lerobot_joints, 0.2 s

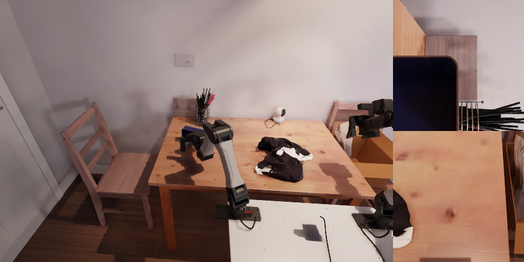R joints 1 73 71 -42 -1 -1, 335 -299 232, 72 2 -69, 3 -100 0, 74. L joints 29 130 57 71 4 -90, 518 524 111, 91 42 -2, 2 1 100, 1. Camera -601 446 852, 83 6 -55, 7 -100 0
{"right_j1.pos": 0.6, "right_j2.pos": 72.9, "right_j3.pos": 70.9, "right_j4.pos": -41.7, "right_j5.pos": -0.8, "right_j6.pos": -0.8, "right_grip.pos": 100, "left_j1.pos": 29.1, "left_j2.pos": 129.7, "left_j3.pos": 57.3, "left_j4.pos": 71.3, "left_j5.pos": 4.2, "left_j6.pos": -89.7, "left_grip.pos": 1}

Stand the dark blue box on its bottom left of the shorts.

{"right_j1.pos": 0.6, "right_j2.pos": 72.9, "right_j3.pos": 70.9, "right_j4.pos": -41.7, "right_j5.pos": -0.8, "right_j6.pos": -0.8, "right_grip.pos": 100, "left_j1.pos": 29.0, "left_j2.pos": 127.7, "left_j3.pos": 57.2, "left_j4.pos": 68.6, "left_j5.pos": 4.1, "left_j6.pos": -89.8, "left_grip.pos": 0}
